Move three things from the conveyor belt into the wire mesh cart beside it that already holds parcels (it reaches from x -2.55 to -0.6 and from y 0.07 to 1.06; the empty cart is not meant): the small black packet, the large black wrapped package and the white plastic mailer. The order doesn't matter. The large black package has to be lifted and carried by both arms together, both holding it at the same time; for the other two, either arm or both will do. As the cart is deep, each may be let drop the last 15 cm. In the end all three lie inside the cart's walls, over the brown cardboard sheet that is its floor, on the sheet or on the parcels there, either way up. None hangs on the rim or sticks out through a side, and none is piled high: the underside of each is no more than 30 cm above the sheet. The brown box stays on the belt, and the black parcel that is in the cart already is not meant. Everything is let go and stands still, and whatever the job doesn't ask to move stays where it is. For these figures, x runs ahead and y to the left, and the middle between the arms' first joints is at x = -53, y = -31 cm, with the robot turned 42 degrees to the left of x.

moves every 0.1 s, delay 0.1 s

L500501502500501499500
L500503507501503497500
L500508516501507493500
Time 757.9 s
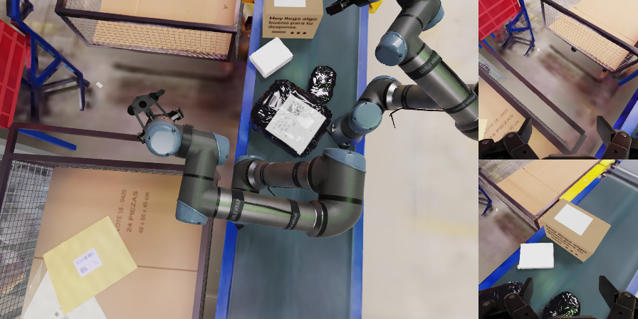C581 R577713422470587540580501560088 L432715316472587541582500557087

L500512528502512489500
L501518540503517484500
L504523552504521479500
L506528562505525475500
L510533572507528471500
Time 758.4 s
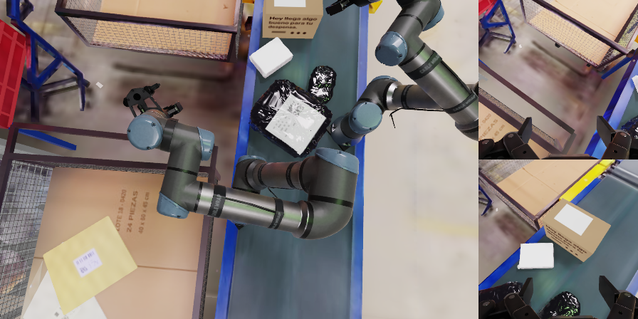C581 R577713422470587540580501560088 L432719325489589545588488546087

L515538581508529467500
L519543589509530464500
L525548595509530461500
L530553600510529459500
L535559604509527457500
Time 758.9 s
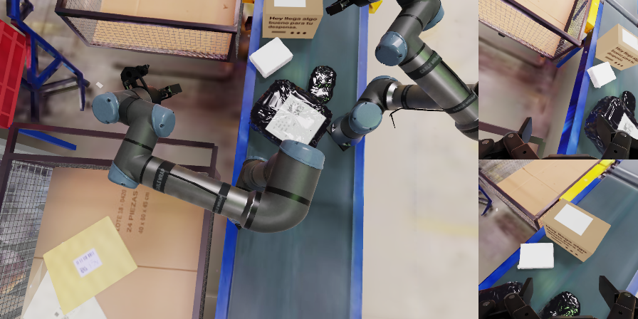C581 R577713422470587540580501560088 L438732353539579548586450513087

L541565606509525456500
L533551582506518467500
L537557582505515467500
L542564582503513467500
L550576587502511464500
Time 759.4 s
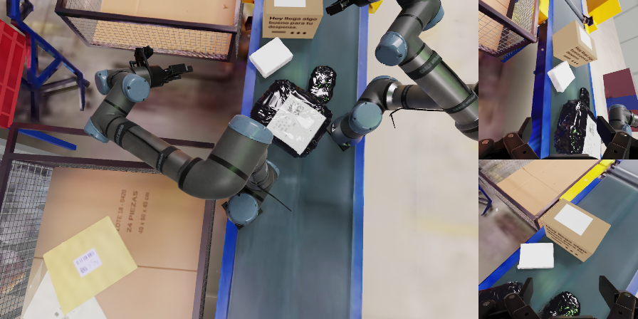C581 R577713422470587540580501560088 L449749380575553540560421492087

L541563569501508472500
L546571569500507472500
L551578568498505472500
L558589569496504472500
L548573554496503478500
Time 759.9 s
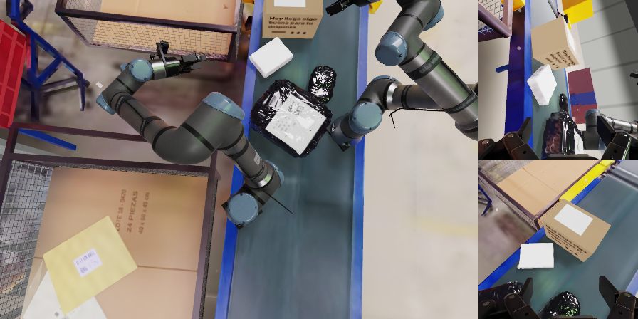C581 R577713422470587540580501560088 L464771403591526533531406488087

L551578550495502479500
L553580545494501481500
L557585542493500482500
L557585537492499483500
L553579531492499486500
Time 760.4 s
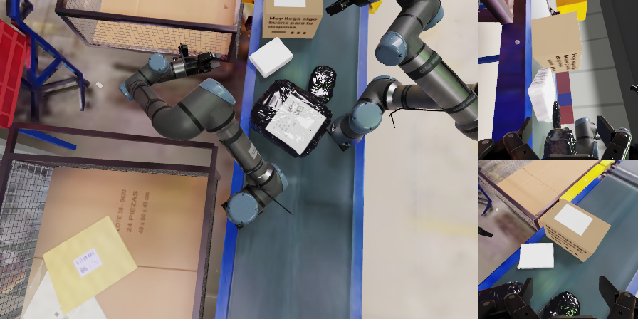C581 R577713422470587540580501560088 L478793416595509531512401493087

L545567523493499489500
L534550516495499492500
L522533510496500495500
L513519505498500497500
L506510503
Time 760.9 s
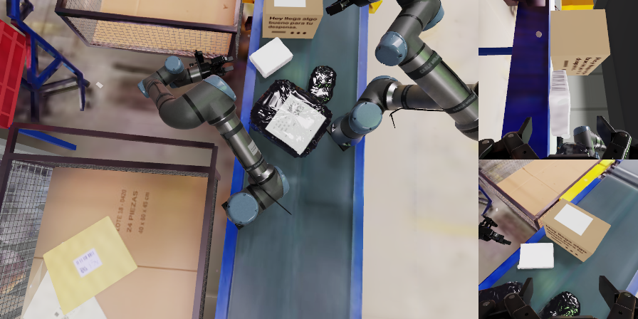C581 R577713422470587540580501560088 L491812423595500531501400500087

L503505501
L501503501
hold
hold
hold
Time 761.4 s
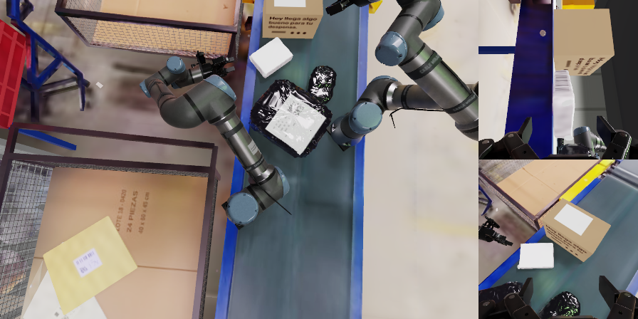C581 R577713422470587540580501560088 L492813423595500531500400500087

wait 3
R497504502500499499500
R490514506499495496500
R479531513499490492500
R467552520498483487500
R458574526496476482500
R452596529495470478500
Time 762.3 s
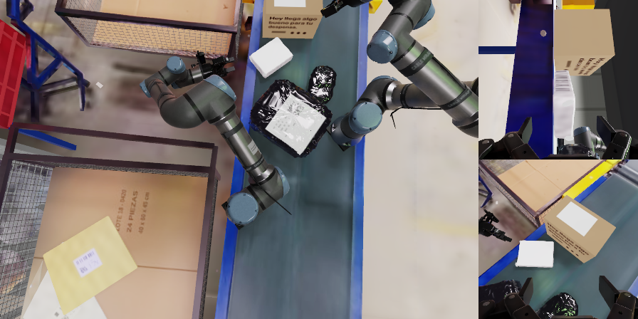C581 R573720425472589537575496566088 L492813423595500531500400500087

R451615529493465476500
R463594522494472481500
R468605519492469481500
R474614515491467481500
R478627512489463481500
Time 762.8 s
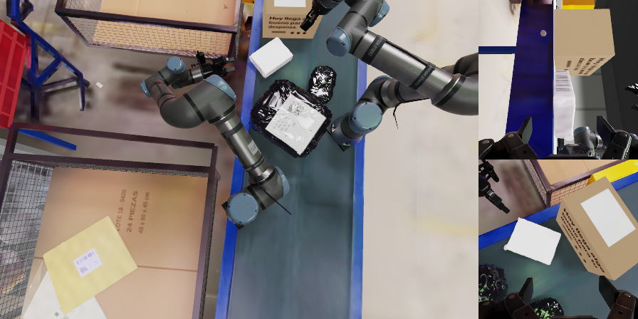C581 R559752433484596522546487588088 L492813423595500531500400500087

R485602508491471485500
R491604504490471486500
R497601499489472488500
R501599496489472489500
R504590494489475491500
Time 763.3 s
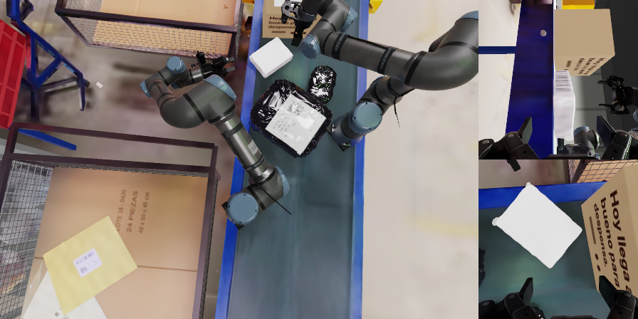C581 R555782435494599509517492598088 L492813423595500531500400500087

R505570494492480493500
R504546495494487496500
R503527497497493497500
R502514498498496499500
R501507499
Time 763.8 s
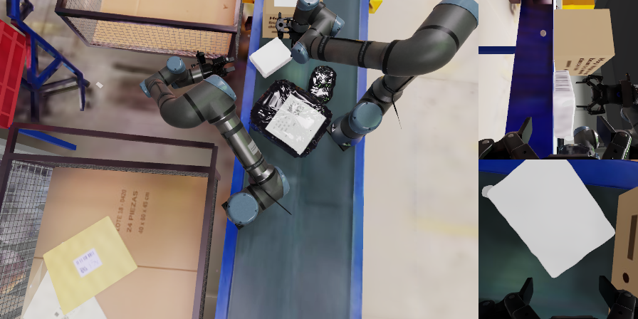C581 R556802434500600501497499600088 L492813423595500531500400500087

R501504499
R500502500
hold
hold
hold
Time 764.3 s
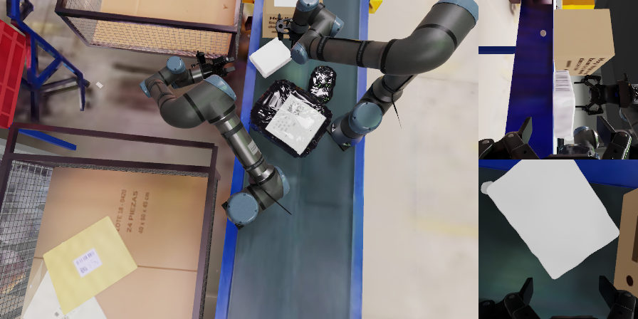C581 R557803433500600500496500600088 L492813423595500531500400500087

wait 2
R500505500 L506499502500501500500
R500510500 L512499503500503500500
R501516500 L517499505500505500500
R502520499 L521499506500506500500
R502522499 L523500506499506500500
R502522499 L524501507499506500500
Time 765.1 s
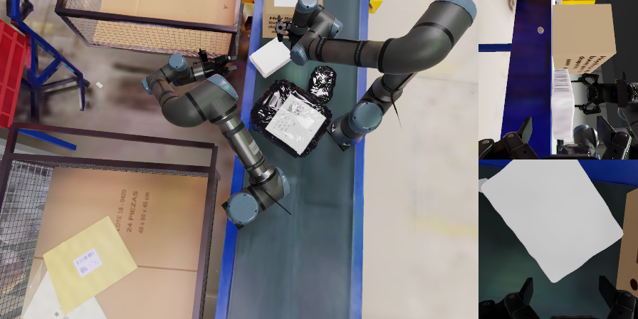C581 R557806434500600500496500600088 L496812424596500527500400500087

R501523499 L524501507499506500500
R501520499 L522501506499506500500
R496519499 L516501504500504500500
R492517499 L511501502500503499500
R488517499 L506502501
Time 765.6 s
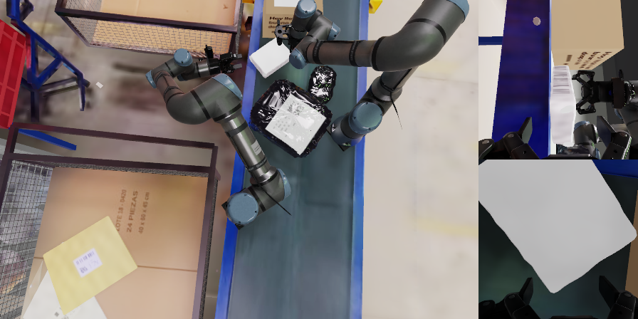C581 R556812434500600500496500600088 L501812426597500522500400500087

R485517499 L503502500
R483517499 L502502500
R484514499 L501502500
R482509499 L501502500
R481506499
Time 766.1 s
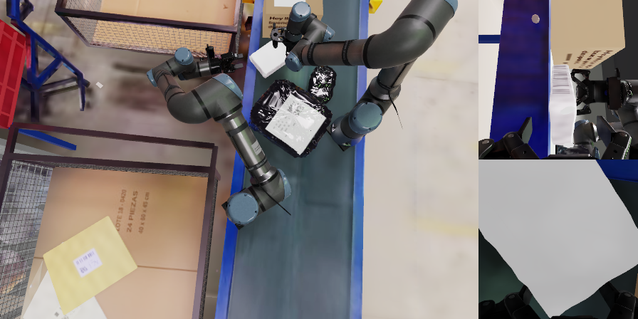C581 R552817433500600500496500600088 L502812426598500521500400500087

R478503499
R476501499500499499500
R476500499
R476500499
R477500499
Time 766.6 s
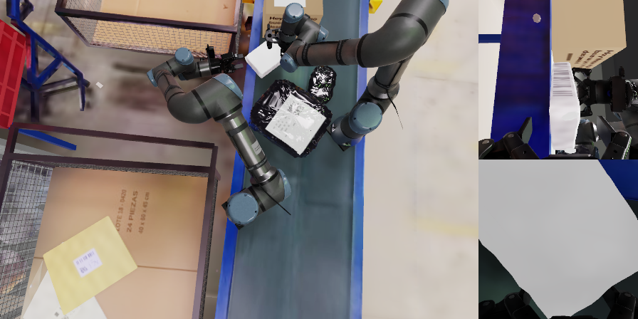C581 R545818433500600500496500600088 L503812426598499521499400500087

R482500499
R483500498
R485500498501502500500
R485500497
R486500497500503500500
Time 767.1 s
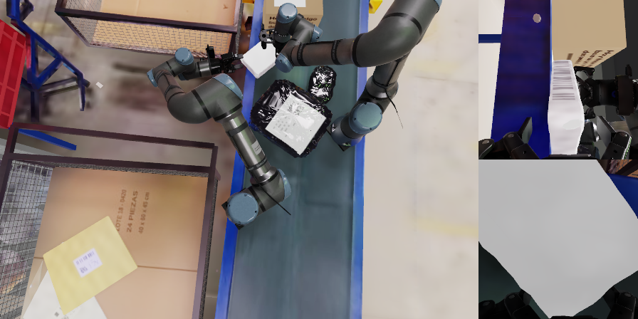C581 R540818433500600500496500600088 L503813426598500521499400500087

R487500497500504500500
R488500498500504500500
R489500497500503500500
R490500498
R491500498500502500500
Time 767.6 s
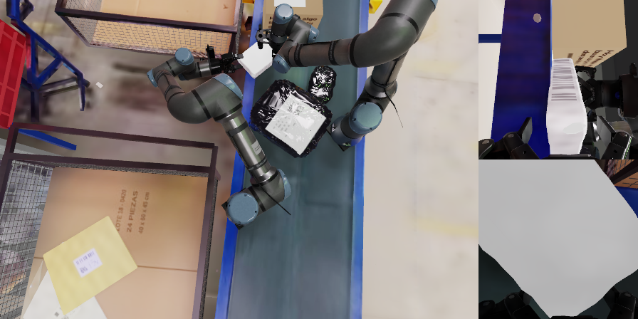C581 R536818432500600500499500600088 L503813426598499521499400500087

R491500498
R492500498500502500500
R493500498
R494500498500502500500
R494500498
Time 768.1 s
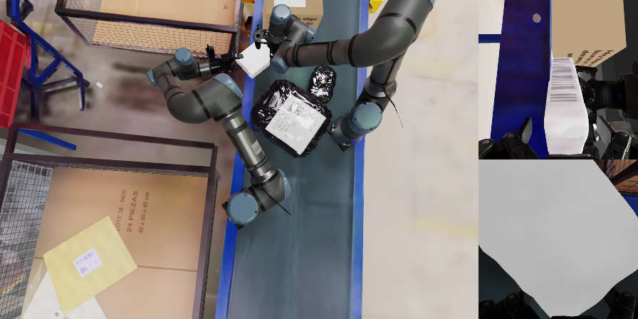C581 R534818432500600500501500600088 L503812426598500521499400500087

R495500498
R495500498500502500500
R495500498
R495500499
R495500499
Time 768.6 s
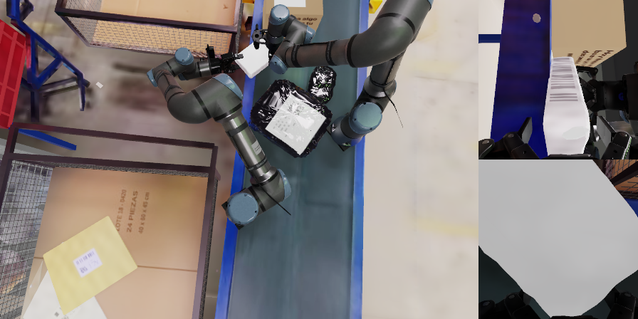C581 R533818432500600500503500600088 L503812426598500521499400500087

R495500499
R496500499500501500500
R496500498
R496500498500502500500
R496500498
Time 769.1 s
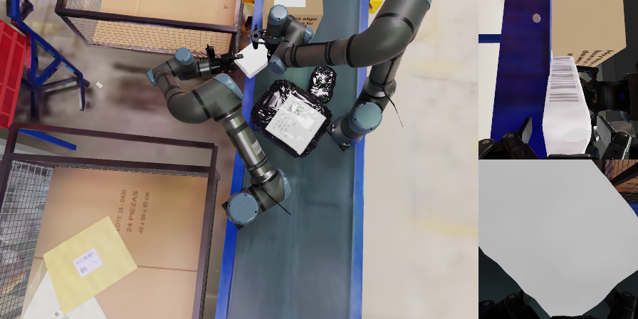C581 R532818431500600500504500600088 L503812426598500521499400500087

R497500499
R498500499
hold
hold
hold
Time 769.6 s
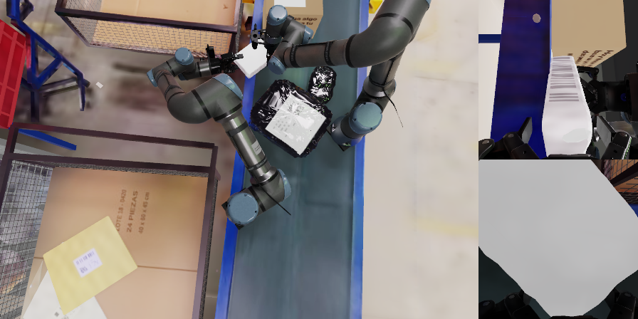C581 R531818431500600500505500600088 L503812426598500521499400500087

hold
hold
L500500500500500500460
L500500500500500500460
L500500500500500500460
hold
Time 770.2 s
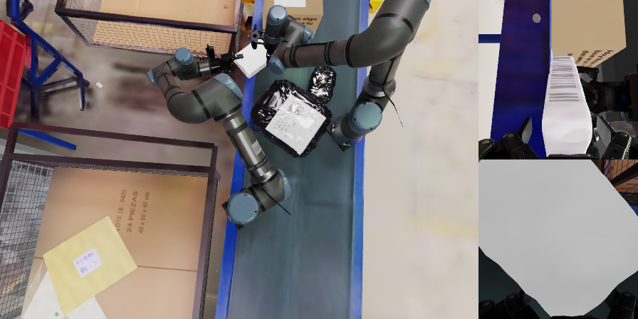C581 R531818431500600500505500600088 L503812426598500521499400500074

L500500500500500500460
L500500500500500500460
L500500500500500500460
L500500500500500500460
L501500500500500500460
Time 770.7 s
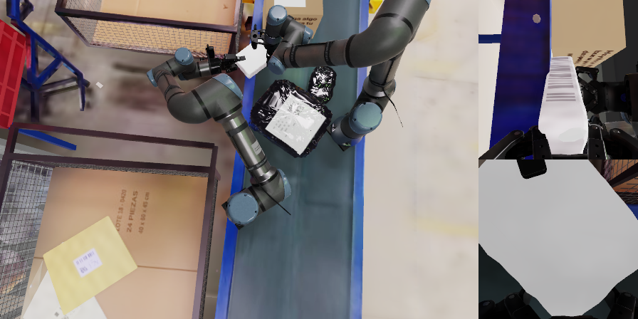C581 R531818431500600500505500600088 L502812426598500521500400500043

L501500500500500500460
L501500500500500500460
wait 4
R506480500 L500485500
R512460500 L500470500
R523439499 L497449500
R532425499 L494434500
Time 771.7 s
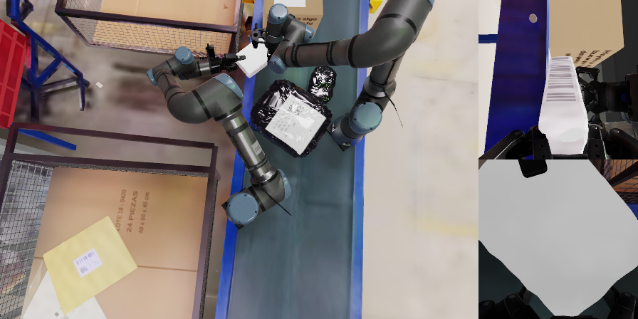C581 R533813431500600500505500600088 L503808426598500521500400500043

R540418499 L486423496
R533435499 L487438495
R537434499 L481434492
R527453499 L484453493
R519467499 L488467494
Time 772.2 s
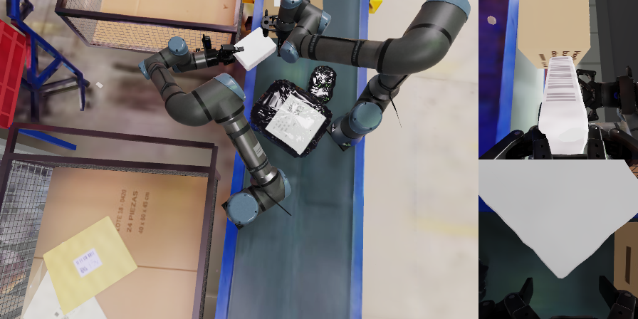C581 R543792431500600500505500600088 L499789425598499521499400500043

R511481499 L492480496
R506490499 L495489498
R502496500 L497494499
L498497500
R498502501 L498498500
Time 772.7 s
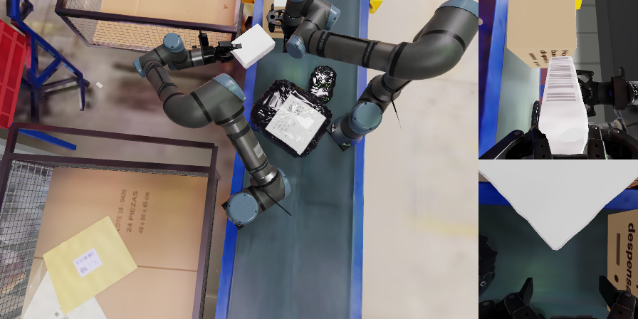C581 R546786430500600500505500600088 L498784424598499521499400500043

R498503501
R498504500
R498504500
R499503500
R500502499
